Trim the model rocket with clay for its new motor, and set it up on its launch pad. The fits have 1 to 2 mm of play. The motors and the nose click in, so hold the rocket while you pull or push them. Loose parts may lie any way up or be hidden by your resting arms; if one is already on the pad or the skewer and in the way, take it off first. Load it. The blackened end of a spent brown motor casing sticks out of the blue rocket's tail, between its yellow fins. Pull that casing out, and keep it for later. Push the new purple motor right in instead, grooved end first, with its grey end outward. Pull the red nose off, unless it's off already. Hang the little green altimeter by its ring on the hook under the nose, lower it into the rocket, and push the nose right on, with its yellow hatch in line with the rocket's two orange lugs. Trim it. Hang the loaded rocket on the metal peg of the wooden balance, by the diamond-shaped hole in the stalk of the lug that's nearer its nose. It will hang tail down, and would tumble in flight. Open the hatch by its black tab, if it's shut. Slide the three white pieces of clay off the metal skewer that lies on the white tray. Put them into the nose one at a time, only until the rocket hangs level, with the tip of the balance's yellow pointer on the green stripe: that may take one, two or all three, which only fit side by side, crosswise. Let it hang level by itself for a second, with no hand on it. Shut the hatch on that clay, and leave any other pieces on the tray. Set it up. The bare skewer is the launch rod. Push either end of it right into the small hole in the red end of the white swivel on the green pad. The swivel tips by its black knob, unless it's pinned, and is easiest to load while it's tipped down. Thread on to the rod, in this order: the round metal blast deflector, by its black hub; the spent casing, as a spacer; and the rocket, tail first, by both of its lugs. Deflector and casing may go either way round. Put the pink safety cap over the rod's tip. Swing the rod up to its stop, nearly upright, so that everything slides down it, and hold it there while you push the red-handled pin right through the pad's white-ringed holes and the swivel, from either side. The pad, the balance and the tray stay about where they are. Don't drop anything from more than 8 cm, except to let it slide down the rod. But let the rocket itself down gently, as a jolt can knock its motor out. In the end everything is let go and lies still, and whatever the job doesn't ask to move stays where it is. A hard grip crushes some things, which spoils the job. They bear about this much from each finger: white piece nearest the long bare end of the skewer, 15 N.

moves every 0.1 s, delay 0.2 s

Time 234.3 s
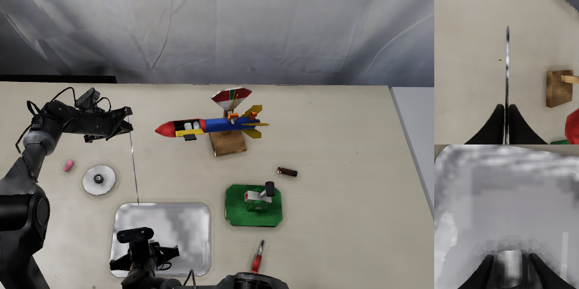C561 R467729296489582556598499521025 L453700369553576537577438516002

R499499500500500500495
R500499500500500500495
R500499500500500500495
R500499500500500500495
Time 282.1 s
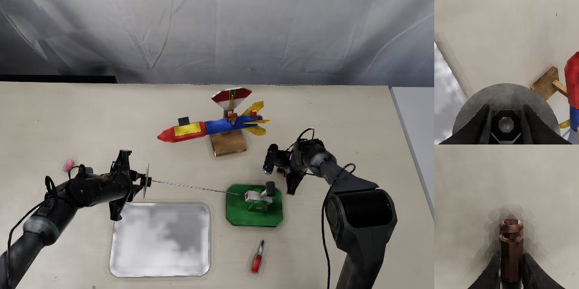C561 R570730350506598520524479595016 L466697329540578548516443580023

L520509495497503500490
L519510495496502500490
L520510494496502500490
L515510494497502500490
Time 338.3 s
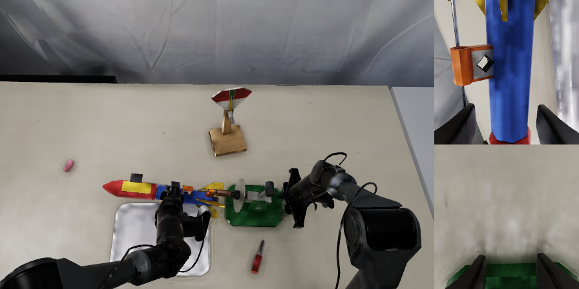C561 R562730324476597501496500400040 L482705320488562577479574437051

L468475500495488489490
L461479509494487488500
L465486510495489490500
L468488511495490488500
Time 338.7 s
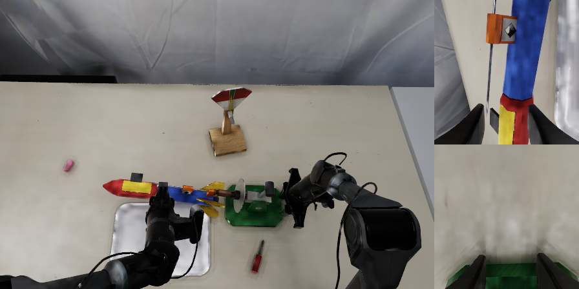C561 R562730324476597501496500400040 L475695318487566574495574433033

L469488512495490487500
L473489511495491487500
L473487512495491487500
L473483514495490485500
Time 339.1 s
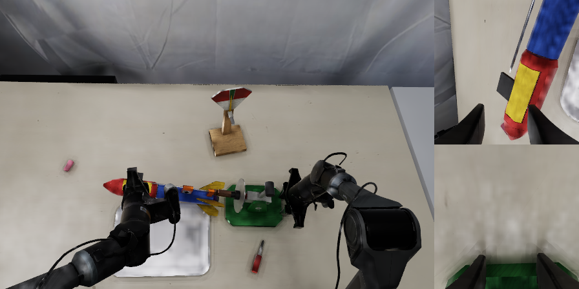C561 R562730324476597501496500400040 L462690322485570569513571431033

L477484513497492486500
L476486514497491485500
L472489517497490483500
L478491515498492486500
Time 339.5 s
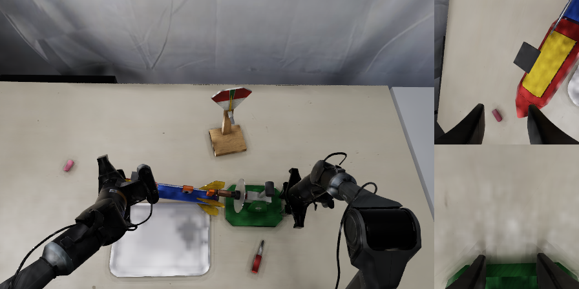C561 R562730324476597501496500400040 L452686325486576563531564430033

L477496516498492485500
L474499518499490484500
L478500517500492486500
L478507518499491486500
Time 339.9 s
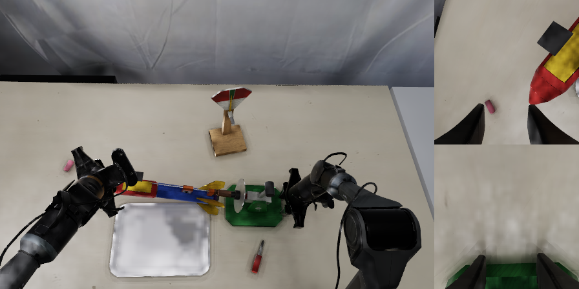C561 R562730324476597501496500400040 L441685329490581558549555432033

L476513520499491486500
L477514519499491486500
L477517519499491487500
L475521520500490487500
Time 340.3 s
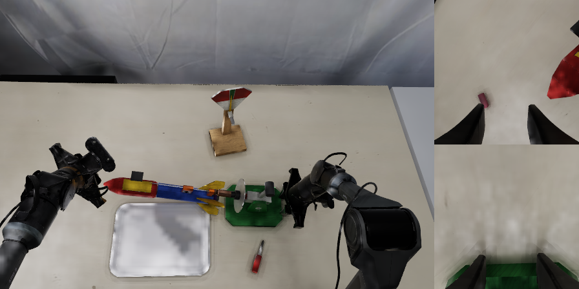C561 R562730324476597501496500400040 L433690333495584554564544437033

L473524521500489487500
L471525521500489487500
L471527520499489488500
L470528520500489488500
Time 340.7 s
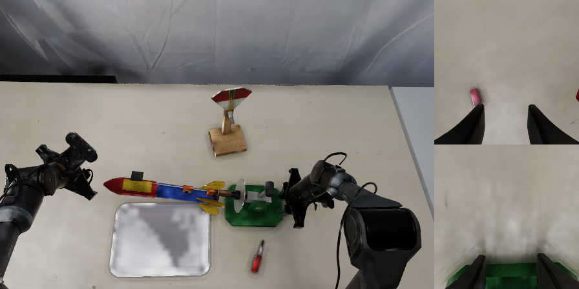C561 R562730324476597501496500400040 L425698337502586550576531443033

L478518517501492492500
L477517517501491492500
L474520518501490491500
L471524518500489490500
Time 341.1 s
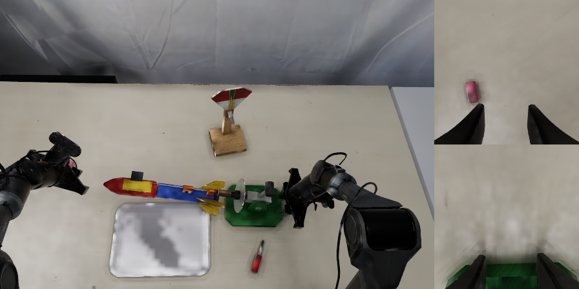C561 R562730324476597501496500400040 L418706340507587548584520450033

L475519515500491493500
L478515513500491494500
L480513512500492495500
L482513511500493495500
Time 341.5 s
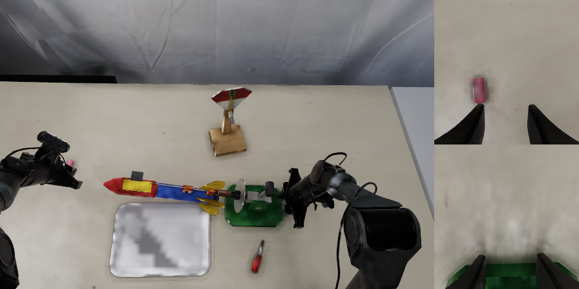C561 R562730324476597501496500400040 L410713344511587547590511458033

L484512508500494495500
L487510507500495496500
L489508506500496496500
L491508505500496497500
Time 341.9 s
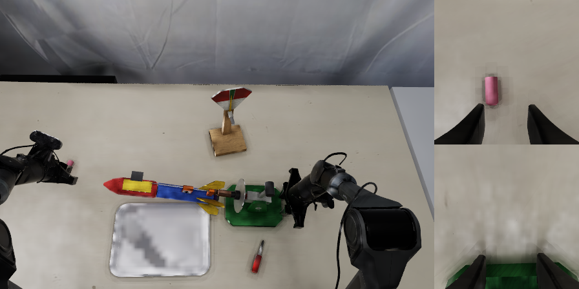C561 R562730324476597501496500400040 L406717347513587547593506463033

L491507504500496497500
L491507504500496497500
L490507505500496497500
L493505504500497498500
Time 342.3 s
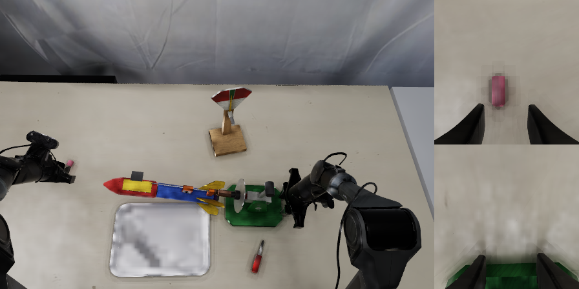C561 R562730324476597501496500400040 L404720348514587547594503466033

L495503502
L497501501
L497501501
L497501501
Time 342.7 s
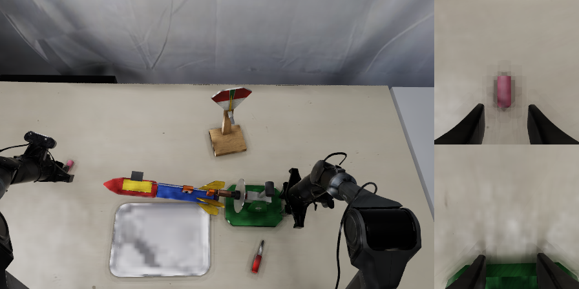C561 R562730324476597501496500400040 L403721348515587547595502467033

L496501501
L497501501
L498500501
hold
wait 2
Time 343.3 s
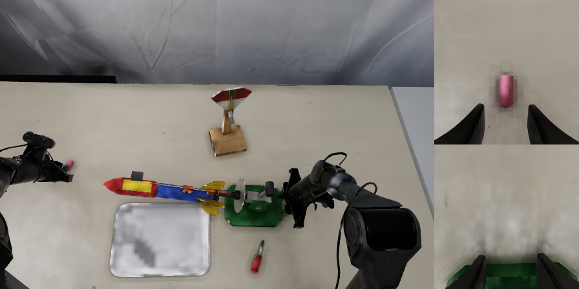C561 R562730324476597501496500400040 L402721348515587547595501468033

hold
L501508505
L503514508
L503517509
L503514509
L503511509
L502508508
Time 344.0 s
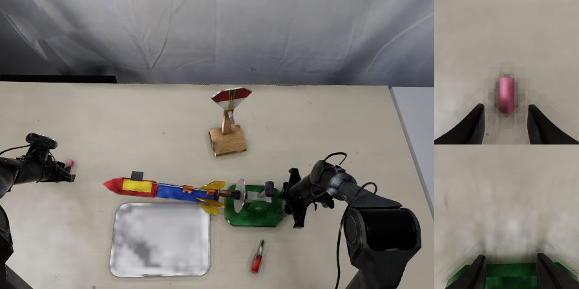C561 R562730324476597501496500400040 L403726350516587546595499469033

L502507507
L502507507
L502507507
L502507507
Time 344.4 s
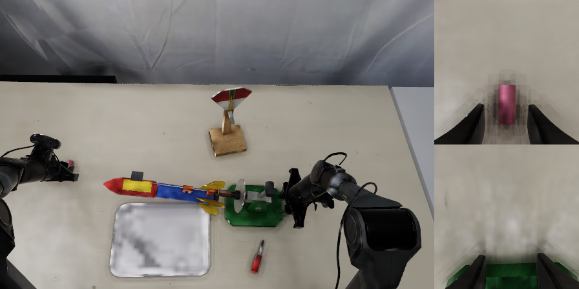C561 R562730324476597501496500400040 L403729352516587547595500469033

L502505505
L501502503
L501500502
L501500502
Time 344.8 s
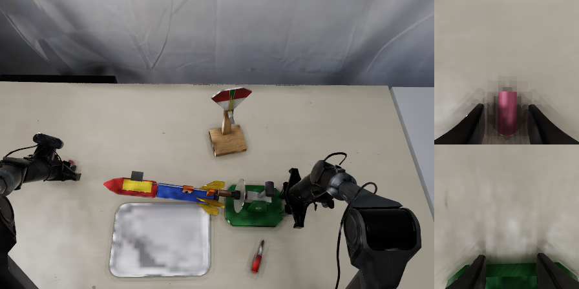C561 R562730324476597501496500400040 L404731353516587547595500469033

L501500502
L501500502501500501468
L501500501501500501468
L500500500500500500483
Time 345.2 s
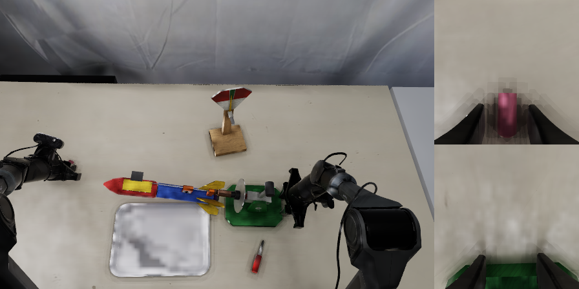C561 R562730324476597501496500400040 L404731354515587547595500469017

L500500499500500500487
L501501499500500500487
L500501499500500500487
hold
hold
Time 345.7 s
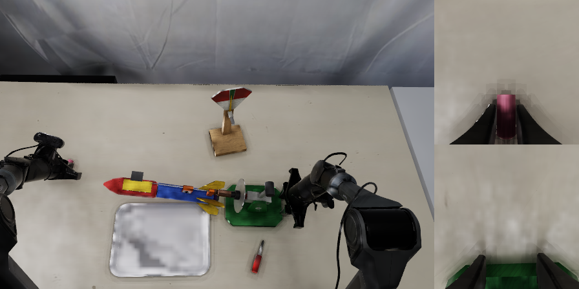C561 R562730324476597501496500400040 L404731354514586548595501469014

hold
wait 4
L502487498500501500490
L504473497500503501490
L513464493501509503490
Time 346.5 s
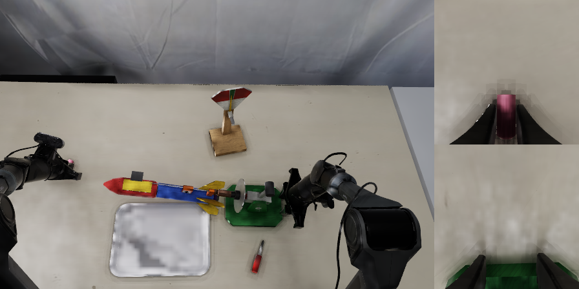C561 R562730324476597501496500400040 L404731354515587548595501469014

L524461489502516505490
L532462486503520506490
L536465483502523506490
L536466482502524507490
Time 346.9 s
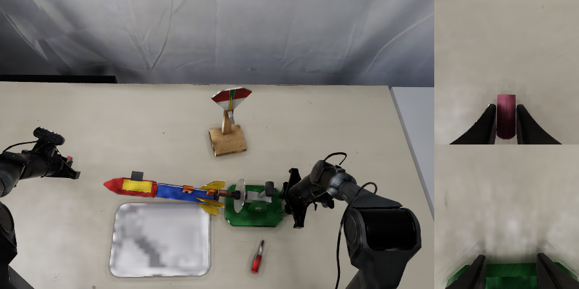C561 R562730324476597501496500400040 L409719352516586548591507458014

L536466482503524507490
L535466481503524507490
L535466480503524507490
L535467480502524508490
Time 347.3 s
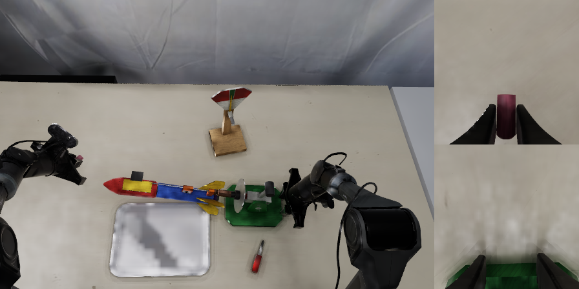C561 R562730324476597501496500400040 L420708347522586547576515437014

L534467480502524508490
L534466481502524508490
L533464482504524508490
L533464483504524508490
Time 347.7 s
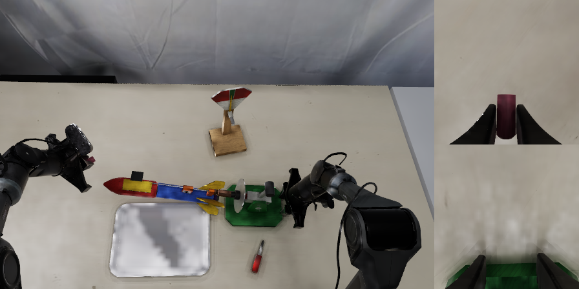C561 R562730324476597501496500400040 L432698342527587542556521420014

L532466483504523508490
L532476483504523508490
L532484483504523508490
L532498483504523508490
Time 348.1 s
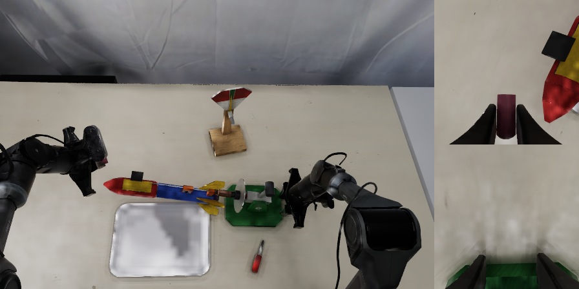C561 R562730324476597501496500400040 L443689337531587538532528409014

L530507484504523508490
L520507488503516506490
L515510491503513505490
L514510494503511505490
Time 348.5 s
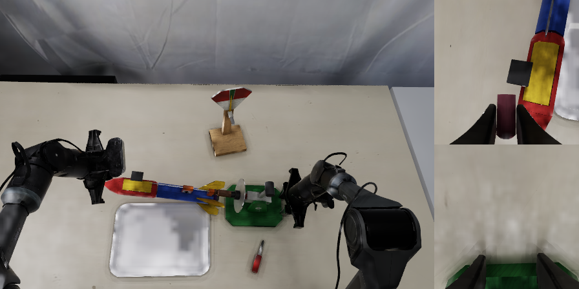C561 R562730324476597501496500400040 L454690332533589532506532405014

L514511494504511505490
L513510495503509504490
L507507497502506503490
L506504499502504502490
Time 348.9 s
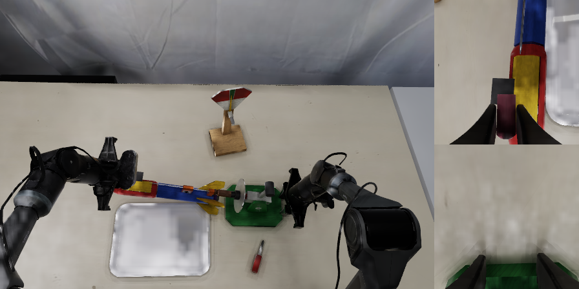C561 R562730324476597501496500400040 L459694329533589530494534406014

L506504500501502502490
L508504500
L508504499500501502490
L507505499
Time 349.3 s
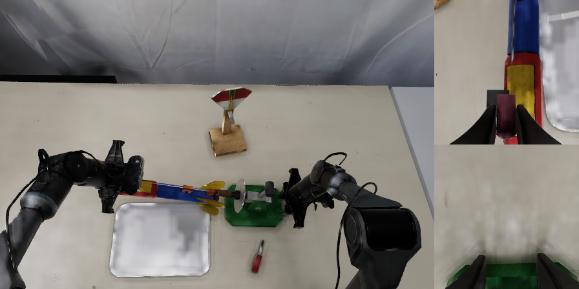C561 R562730324476597501496500400040 L461695329534589530490535407014

L507505499500501501490
L505504500
L502503501
L500502501
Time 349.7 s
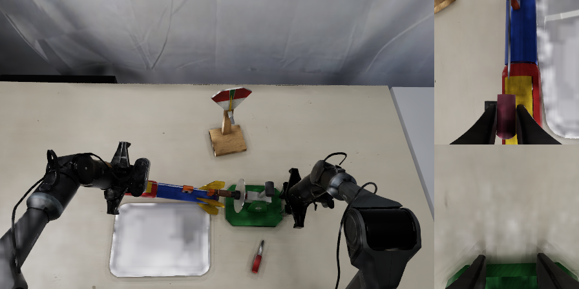C561 R562730324476597501496500400040 L464696328533589530488535407014

hold
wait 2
L502502500500498503490
L505503499500496506490
L504502500500497505490
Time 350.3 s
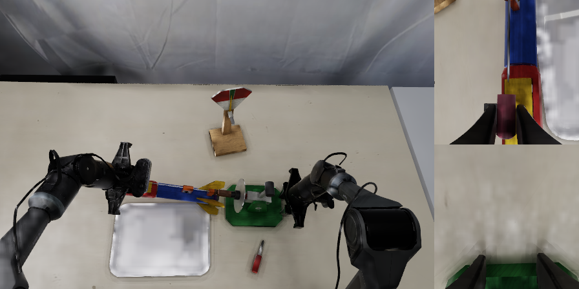C561 R562730324476597501496500400040 L464696328533590530488535407014

L501500501501498503490
L502499503
L505499503
L504498502
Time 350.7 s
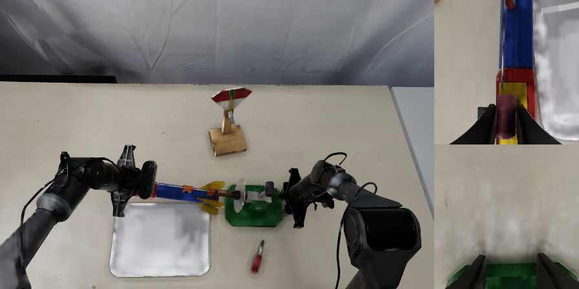C561 R562730324476597501496500400040 L465698328528591530489534407014

L502498502
L500498502
L500498502
L500498502
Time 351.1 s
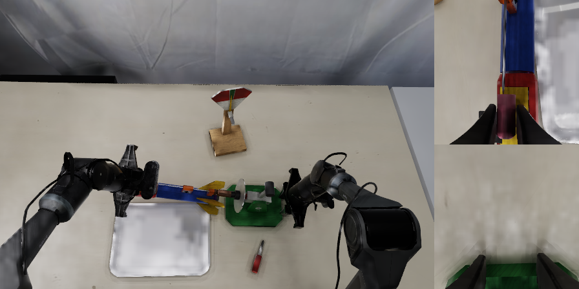C561 R562730324476597501496500400040 L466698328527591530489534407014

L500498502
L500498502
L500498502
L500498501
L500499501
hold
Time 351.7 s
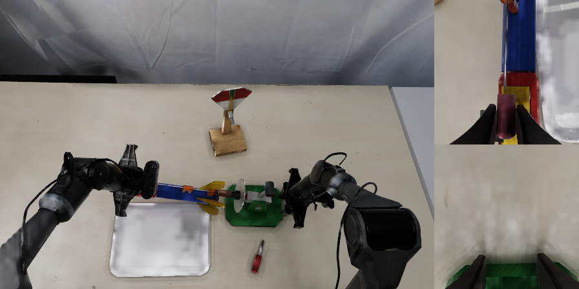C561 R562730324476597501496500400040 L466698328527591531489535407014

hold
L503500500
L506501500500499500490
L508501499
L509502499500498501490
L509502499
L509502500
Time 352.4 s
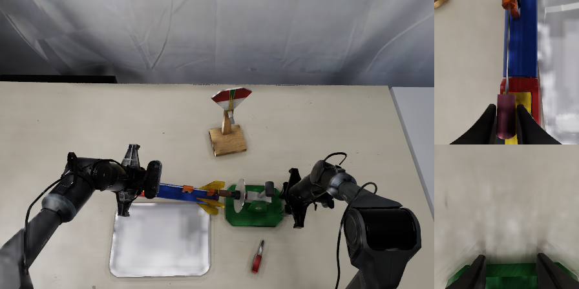C561 R562730324476597501496500400040 L468698328527591531489535407014

L508502500
L508502500
L508502500
L508502500
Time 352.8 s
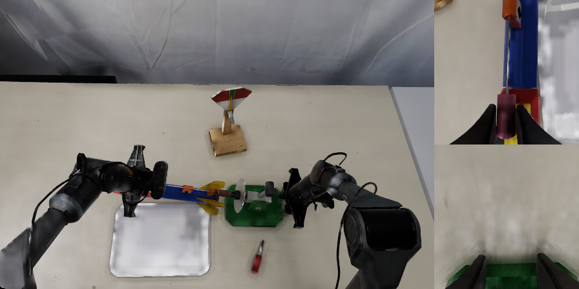C561 R562730324476597501496500400040 L471698328526591531490535407014

L505501500
L504501499
L504501499
L504501499
